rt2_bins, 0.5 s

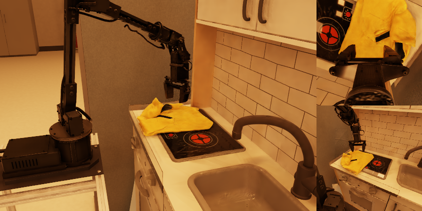R 296 78 80, 0 -8 -100, -35 93 -8, 56. Camera 33 -616 356, 27 89 -38, 96 -29 0

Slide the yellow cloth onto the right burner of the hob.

0 136 124 105 136 129 112 0
